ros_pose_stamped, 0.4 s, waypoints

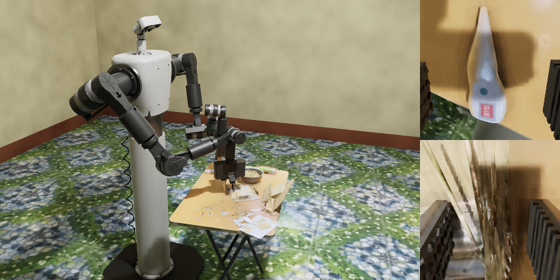R 442 -31 21, 0 0 -100, -81 -58 0, 33. L 321 163 74, -13 12 -98, 46 -87 -17, 47. Camera 938 -1681 895, -32 88 -34, 94 34 0
right_pose: {position: {x: 0.4417, y: -0.0306, z: 0.0207}, orientation: {x: 0.889, y: -0.458, z: -0.003, w: 0.000}}
right_gripper: {position: 0.0327}
left_pose: {position: {x: 0.3214, y: 0.1628, z: 0.0736}, orientation: {x: -0.966, y: -0.243, z: 0.049, w: 0.075}}
left_gripper: {position: 0.0474}

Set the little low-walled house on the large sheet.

right_pose: {position: {x: 0.4417, y: -0.0303, z: 0.0208}, orientation: {x: 0.889, y: -0.457, z: -0.002, w: 0.000}}
right_gripper: {position: 0.0138}
left_pose: {position: {x: 0.3227, y: 0.1645, z: 0.0718}, orientation: {x: -0.966, y: -0.244, z: 0.048, w: 0.075}}
left_gripper: {position: 0.0484}
